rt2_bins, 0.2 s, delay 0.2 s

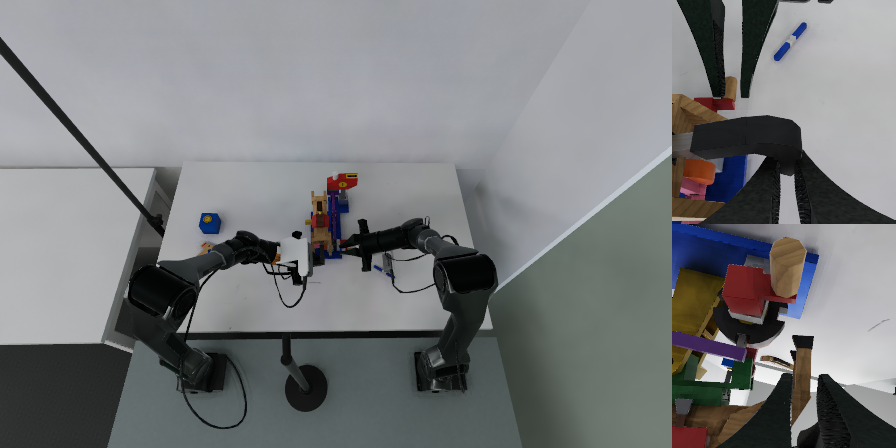R 308 -70 90, 8 80 -60, -97 -6 -22, 18. L 265 4 100, 12 -76 -64, -99 -6 -12, 12. Camera -120 -36 980, 50 -1 -87, 0 -100 1

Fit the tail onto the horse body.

0 128 127 127 128 130 128 210 129 128 128 128 128 128 255
